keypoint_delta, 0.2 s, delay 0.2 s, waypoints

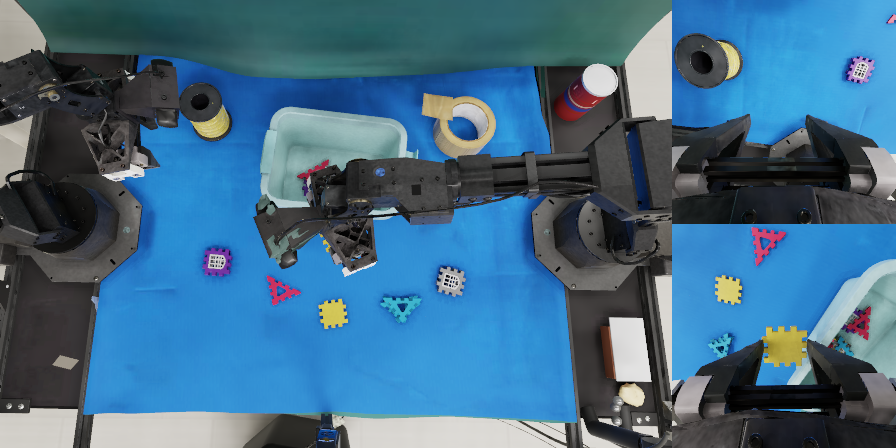R 11 662 127, -13 99 -9, -38 3 93, 44. L -273 634 265, 20 98 3, 14 0 -99, 60. Camera 819, 2 98 21, 100 -2 0

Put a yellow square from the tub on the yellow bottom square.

R526587383474500512505498507 L500500500500500496498499505
